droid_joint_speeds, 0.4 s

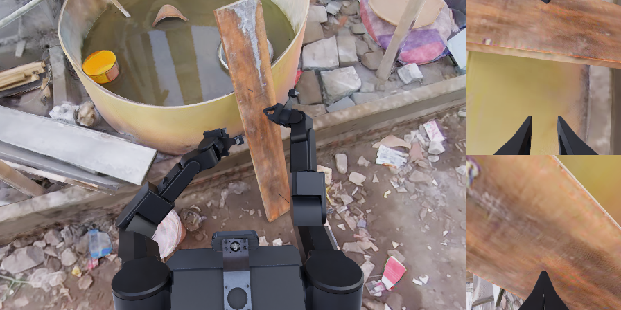R joints -42 5 -2 -58 -53 -2 63, 652 -136 573, 58 66 -48, 7 -63 -77, 0. L joints 39 -17 -44 93 -4 -26 -50, 548 26 597, 78 -34 -52, -62 -30 -73, 23. Camera -8 3 1603, 42 0 -91, -3 -100 -1

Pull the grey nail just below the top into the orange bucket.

[0.00, 0.00, 0.00, 0.00, 0.00, 0.00, 0.00, 1.00, 0.44, 0.22, -0.13, -0.48, -0.24, -0.05, 0.56, 0.76]
